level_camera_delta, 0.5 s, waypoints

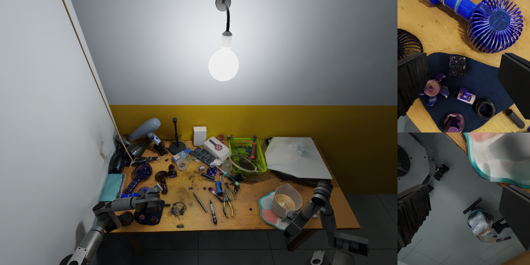R 469 1018 364, -1 100 0, 76 0 65, 72. L -270 1054 513, -34 90 28, 65 1 76, 71. Camera 1133, 2 71 70, 100 -2 0

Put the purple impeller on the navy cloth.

R500500500500500500499 L646453584515555507501
